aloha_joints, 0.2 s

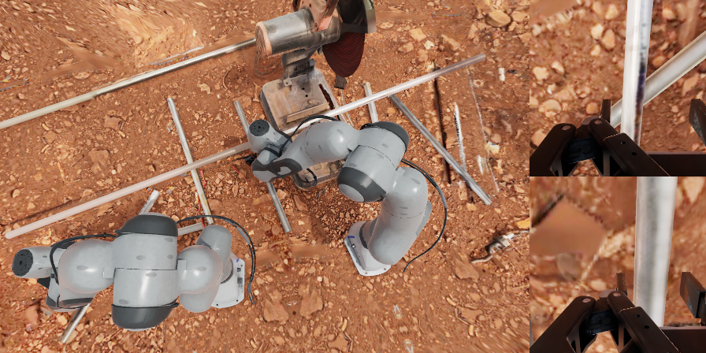R joints 39 24 3 -127 -2 151 35, 410 65 27, 0 0 -100, -17 99 0, 50. L joints 63 -5 14 -146 -3 140 118, 113 729 138, 5 -4 -100, 62 79 0, 68. Camera -36 133 1264, 29 -6 -96, -19 -98 0
[1.091, -0.084, 0.243, -2.555, -0.048, 2.442, 2.052, 0.77, 0.680, 0.426, 0.051, -2.211, -0.037, 2.630, 0.612, 0.57]

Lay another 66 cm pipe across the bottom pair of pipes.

[1.096, -0.068, 0.255, -2.543, -0.062, 2.442, 2.089, 0.77, 0.678, 0.437, 0.049, -2.208, -0.038, 2.632, 0.610, 0.57]
